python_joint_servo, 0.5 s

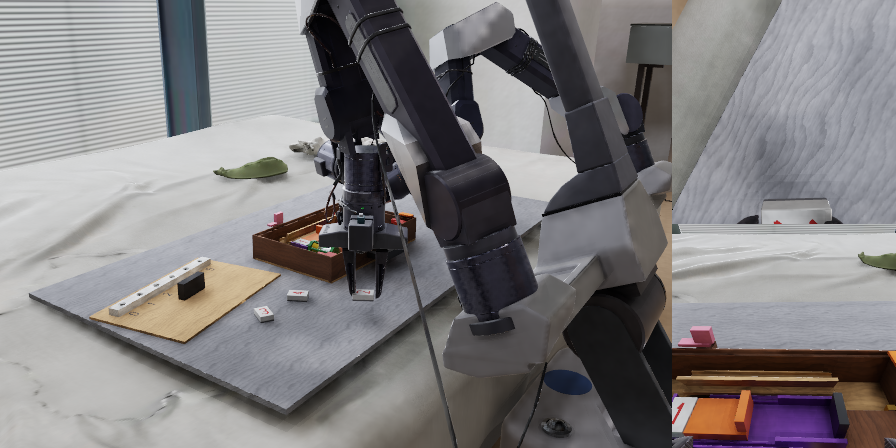R joints 59 134 -61 -52 -59 18, 336 10 95, 80 -3 -60, -4 -100 -1, 90. L joints -31 103 -26 -9 13 -147, 187 225 57, -2 2 -100, 88 47 -1, 29. Camera -256 941 436, 54 -78 -32, -82 -57 0
right.servo_j([1.036, 2.342, -1.060, -0.908, -1.037, 0.311])
right.gripper.move(0.090)
left.servo_j([-0.550, 1.806, -0.460, -0.155, 0.223, -2.560])
left.gripper.move(0.029)

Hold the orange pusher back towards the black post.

right.servo_j([0.938, 2.417, -1.175, -0.923, -0.960, 0.254])
right.gripper.move(0.091)
left.servo_j([-0.618, 1.732, -0.776, 0.225, 0.243, -2.489])
left.gripper.move(0.000)
